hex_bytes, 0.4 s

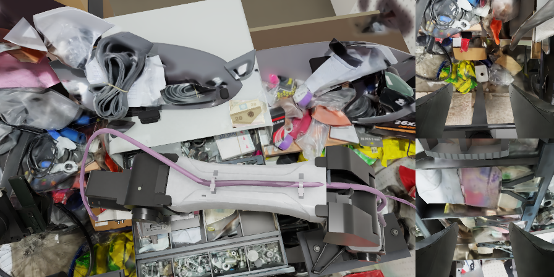R -59 656 128, -2 99 12, -14 -12 98, 61. L -346 571 107, -10 67 73, 98 -5 17, 68. Camera 1916, -3 93 37, 100 4 0

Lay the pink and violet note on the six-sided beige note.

8497CD8F88038137FB4C8800800800800800800363
